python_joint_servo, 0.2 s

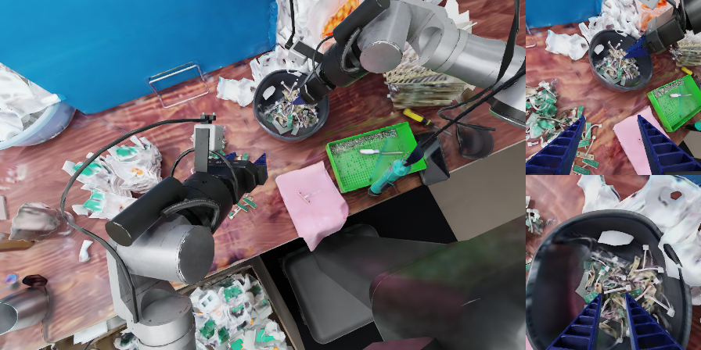R joints -57 -23 45 -73 -54 65 -78, 465 16 81, 26 42 -87, 59 -78 -20, 31. L joints 9 46 12 -129 76 67 96, 332 209 197, 48 -58 -66, -49 -80 35, 69. Camera 184 236 713, 18 -8 -98, -39 -92 0
right.servo_j([-0.990, -0.405, 0.778, -1.274, -0.945, 1.140, -1.367])
right.gripper.move(0.031)
left.servo_j([0.158, 0.802, 0.213, -2.251, 1.325, 1.167, 1.681])
left.gripper.move(0.069)

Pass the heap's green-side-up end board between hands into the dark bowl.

right.servo_j([-1.003, -0.482, 0.742, -1.424, -0.976, 1.240, -1.302])
right.gripper.move(0.037)
left.servo_j([0.159, 0.803, 0.213, -2.250, 1.327, 1.166, 1.683])
left.gripper.move(0.070)
